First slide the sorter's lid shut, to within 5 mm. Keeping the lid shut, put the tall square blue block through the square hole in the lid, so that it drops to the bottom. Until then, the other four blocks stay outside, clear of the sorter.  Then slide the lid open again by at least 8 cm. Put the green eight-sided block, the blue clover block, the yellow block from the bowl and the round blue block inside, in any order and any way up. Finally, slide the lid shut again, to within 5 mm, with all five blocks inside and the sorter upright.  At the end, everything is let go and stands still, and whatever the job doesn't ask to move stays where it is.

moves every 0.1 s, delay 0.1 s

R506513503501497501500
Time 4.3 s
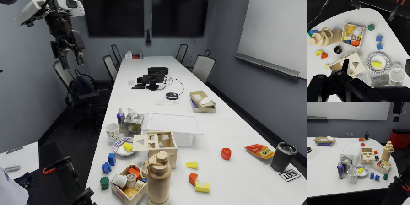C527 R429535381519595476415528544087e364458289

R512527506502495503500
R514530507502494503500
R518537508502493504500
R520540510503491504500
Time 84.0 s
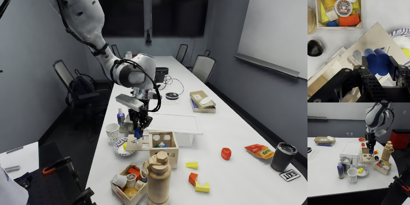C527 R482613394486598487424498565036e423470346

R553506513496499501490
R545507510497498501490
R547508511497498500490
R546509510497499501490
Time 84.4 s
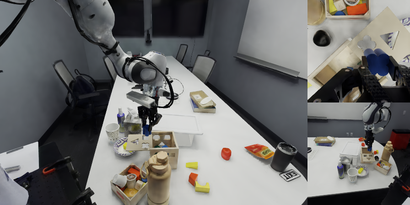C527 R493612397485598486425498566036e428474348

R546508511497499501490
R544509510497499501490
R535510508497498500490
R529515507497498500490
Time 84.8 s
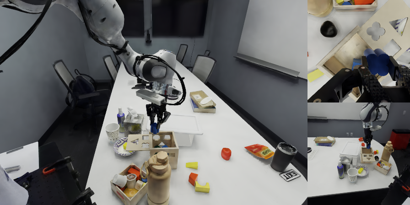C527 R503610399484598485426498567036e432479350

R525518506497498500490
R523520504497499500490
R522519503
R521518502
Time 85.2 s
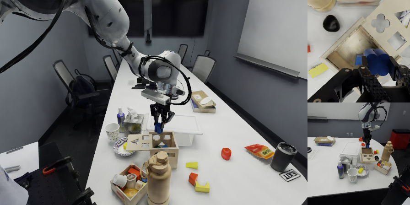C527 R506612401484597484426498567036e435483352

R520517502
R519517502
R519517502498499501490
R516515501
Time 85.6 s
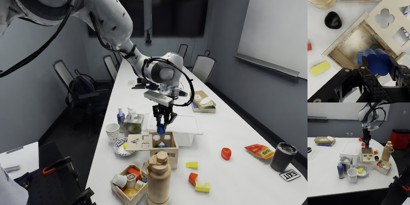C527 R509614402484597484426499567036e437485353

R514514501
R512513501
R510512501
R509511501
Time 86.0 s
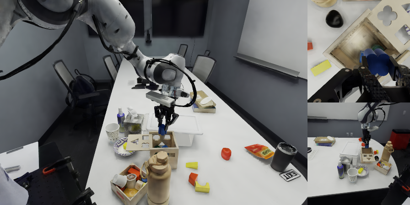C527 R510615402483597484426499568036e438487354

R508511500
R507510500
R506508500
R504504500
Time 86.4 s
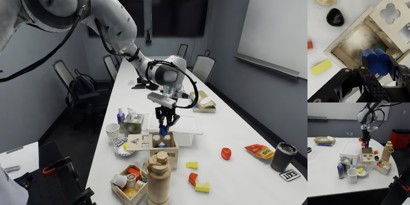C527 R512617402483597483426499567036e439489354

hold
R500498500
R499497500
R498497499
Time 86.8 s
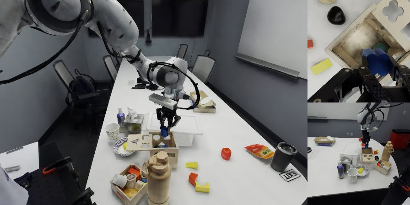C527 R513618402483597483426499567036e440491355

R498498499
R498498499
R498498499
R498498499
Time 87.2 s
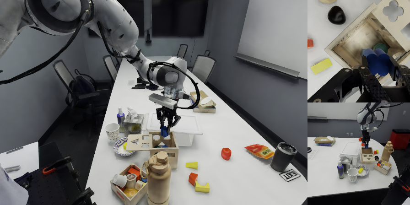C527 R513618402483597482425499566036e440491355

R498498499
R498498499
R498498499
R498498499
R498499499
R498499498
R498500498
R498500499
